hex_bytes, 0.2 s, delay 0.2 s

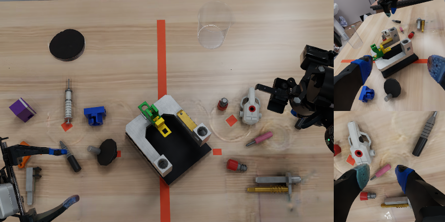R 236 729 240, -5 98 17, 95 10 -29, 34. L -156 619 89, 94 16 30, 25 30 -92, 69. Camera 816, 0 95 30, 100 0 0

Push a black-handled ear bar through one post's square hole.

80286E8337AD84088BA10800800800800800800427
